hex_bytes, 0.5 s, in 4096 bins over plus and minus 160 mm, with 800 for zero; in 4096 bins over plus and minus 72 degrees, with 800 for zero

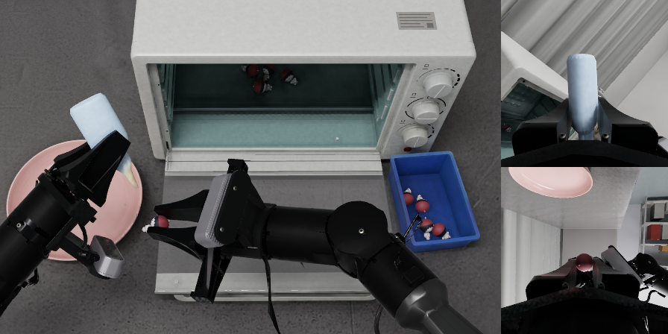R -89 676 301, -92 31 23, -23 4 -97, 20. L -139 597 359, 65 -27 71, 41 -66 -62, 25. Camera 894, 1 87 48, 100 -1 0

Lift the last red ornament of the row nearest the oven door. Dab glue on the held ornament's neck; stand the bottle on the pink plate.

8057F48057FF8007FFD8979C7FB7C88057FB800C5D
